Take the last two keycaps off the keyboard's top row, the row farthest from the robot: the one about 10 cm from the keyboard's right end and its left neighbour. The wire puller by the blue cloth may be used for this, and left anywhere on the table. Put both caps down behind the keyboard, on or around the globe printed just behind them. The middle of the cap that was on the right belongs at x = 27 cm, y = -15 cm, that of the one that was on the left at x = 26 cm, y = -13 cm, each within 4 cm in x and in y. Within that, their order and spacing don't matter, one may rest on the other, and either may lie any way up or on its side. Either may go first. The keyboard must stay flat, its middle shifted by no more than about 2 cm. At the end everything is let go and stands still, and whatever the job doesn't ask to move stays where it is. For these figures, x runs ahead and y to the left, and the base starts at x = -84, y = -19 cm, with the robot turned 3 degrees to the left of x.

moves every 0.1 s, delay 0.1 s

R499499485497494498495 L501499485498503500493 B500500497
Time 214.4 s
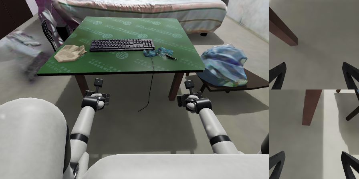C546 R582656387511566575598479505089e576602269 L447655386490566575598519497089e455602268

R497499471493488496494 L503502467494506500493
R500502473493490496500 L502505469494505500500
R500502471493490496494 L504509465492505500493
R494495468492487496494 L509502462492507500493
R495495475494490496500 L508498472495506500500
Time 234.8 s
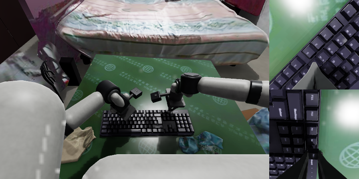C546 R547636350500600501496499600014e600550293 L495639343523593527572502431000e433583274

R502494500 L498509492
R502498499 L498509492
R501498499 L498509492
R501498499 L498509492
R501498499 L498509492
R501498499 L498509492
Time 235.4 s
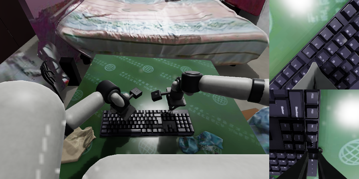C546 R548635350501600501496499600014e601548293 L495639343523593527572502431000e433583274

L498509492
L498509492
L498509492
L498509492
R505499514 L498509492
R510499528 L498509492
R514498540 L498509492
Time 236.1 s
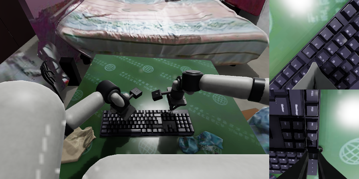C546 R549635352501600499497501600014e600548293 L495639343523593527572502431000e433583274

R504498524 L498509492
R503502522 L498509492
R506505528 L498509492
R511505536 L498509492
R505504522 L498509492
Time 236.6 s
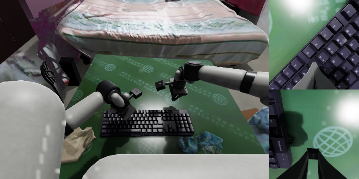C546 R554635366501600500497500600014e596549297 L495639343523593527572502431000e433583274

R500510513 L498509492
R499514513 L498509492
R503517513 L498509492
R502515509 L498509492
R499512506 L498509492
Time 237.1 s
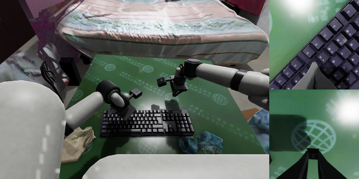C546 R558638376501600501498499600014e591552300 L495639343523593527572502431000e433583274

R499510505 L498509493
R500509505 L498509492
R500508504 L498509492
R498508502 L498509492
R498510501 L498509492
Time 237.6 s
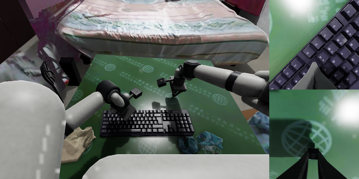C546 R558642379501600501498499600014e588555302 L495639343523593527572502431000e433583274

R498510500 L498509492
R498507499500500500514 L498509492
R498504500500499500505 L498509492
R499502501 L498509492
R500502501 L498509492
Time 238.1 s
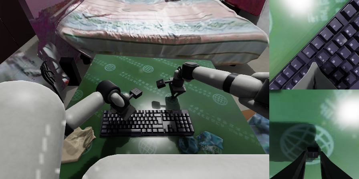C546 R558644378501600500497500600021e587556302 L495639343523593527572502431000e433583274

R500502501 L498509492
R500502501 L498509492
R499502501 L498509492
L498509492
L498509492
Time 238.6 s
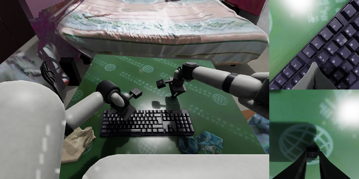C546 R558644379501600500497500600019e586556302 L495639343523593527572502431000e433583274

L498509492
L498509492
L498509492
L498509492
L498509492
L498509492
R500493500 L498509492
R500486500 L498509492
R494472489 L498509492
R492461480 L498509492
R490466474 L498509492
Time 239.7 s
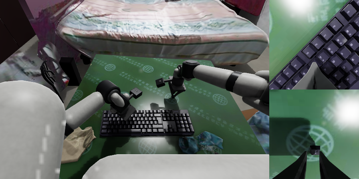C546 R555638376500600501496499600019e589554301 L495639343523593527572502431000e433583274

R491477472 L498509492
R493487472 L498509492
R490492470 L498509492
R489494468 L498509492
R488494471 L498509492
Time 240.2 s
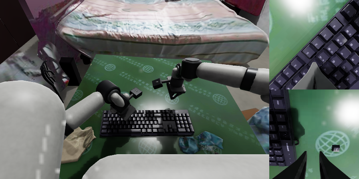C546 R549630362501600500496500600019e596547297 L495639343523593527572502431000e433583274

R491501477 L498509492
R495507482 L498509492
R495510482 L498509492
R495510483 L498509492
R496509486 L498509492
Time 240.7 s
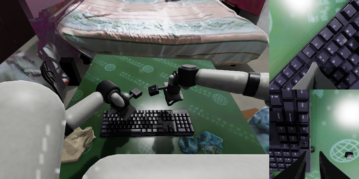C546 R544631353501600501496499600019e598547295 L495639343523593527572502431000e433583274

R498505491 L498509492
R499505494 L498509492
R500506497 L498509492
R501509497 L498509492
R501508497 L498509492
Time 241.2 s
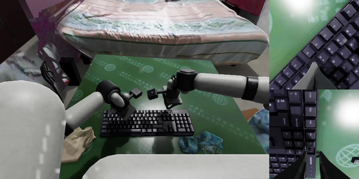C546 R543633351501600501496499600019e598549295 L495639343523593527572502431000e433583274

R500508497 L498509492
R500507497 L498509492
R500505497 L498509492
R500503498 L498509492
L498509492
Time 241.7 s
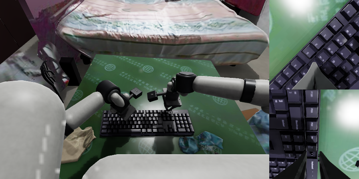C546 R543636350501600500497500600019e598550294 L495639343523593527572502431000e433583274

R500501498 L498509492
R500501498 L498509492
R500501498 L498509492
L498509492
L498509492
L498509492
L498509492
R500501500 L498509492
R500503500 L498509492
R500505500 L498509492
R500506500 L498509492
R500507500 L498509492
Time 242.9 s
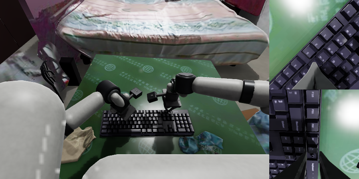C546 R543638350501600500497500600019e598551295 L495639343523593527572502431000e433583274

R500508500 L498509492
R500507500 L498509492
R500504500 L498509492
R500501501500500500494 L498509492
R500500501500500500494 L498509492
